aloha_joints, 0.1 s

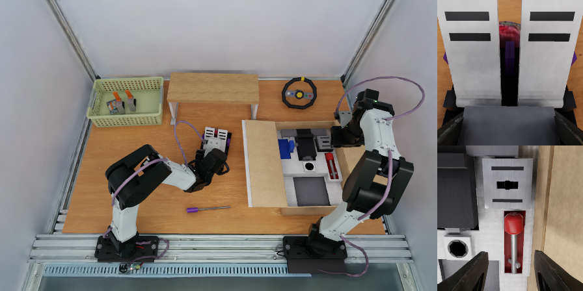R joints -20 95 79 -65 -4 -21, 319 -407 134, 16 1 -99, 2 -100 -1, 39. L joints -51 112 45 23 -32 -25, 344 30 25, 81 -14 -58, -18 -98 -2, 60. Camera -167 3 961, 50 0 -86, 0 -100 0
[-0.882, 1.947, 0.791, 0.408, -0.562, -0.439, 0.65, -0.342, 1.667, 1.373, -1.126, -0.061, -0.358, 0.42]

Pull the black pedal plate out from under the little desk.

[-1.021, 1.891, 0.827, 0.127, -0.832, -0.786, 0.48, -0.342, 1.667, 1.373, -1.126, -0.061, -0.358, 0.42]
